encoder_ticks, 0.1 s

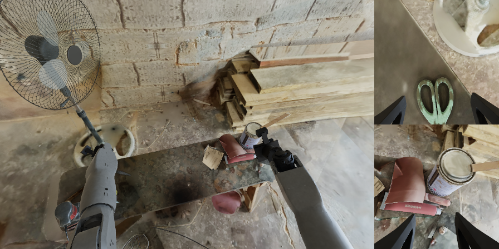R joints 3 -19 8 94 3 -40 10, 605 -278 230, 74 4 -67, 27 -93 25, 44. L joints 20 9 17 -47 49 22 -48, 588 517 60, 17 41 -89, 93 -37 1, 70. Torso joints -415. Base. Camera 161 61 978, 60 0 -80, 0 -100 0
2080,1832,2135,3113,2081,1594,2157,44,2270,2147,2246,1517,2604,2301,1504,70,-415,0,0,2048

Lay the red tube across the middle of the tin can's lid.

2054,1763,2191,3089,2106,1594,2227,44,2216,2132,2244,1398,2604,2345,1481,72,-415,0,0,2048
